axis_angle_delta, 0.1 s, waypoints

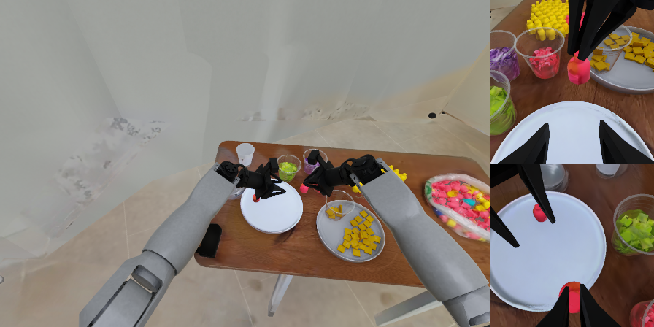R 649 -167 152, 36 59 -72, 85 -53 -1, 9. L 648 -80 133, 8 -89 -45, -100 -9 0, 43. Base. Camera 157 58 819, 66 -2 -75, -2 -100 0

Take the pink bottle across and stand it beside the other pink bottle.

right position: -0.1 0.8 0.0; rotation: 0.25 -0.03 0.97 0.6; gripper: 0.3
left position: -0.1 -0.2 0.0; rotation: 0.43 0.06 0.90 0.4; gripper: 4.4
base: 0.0 -0.1 -0.1
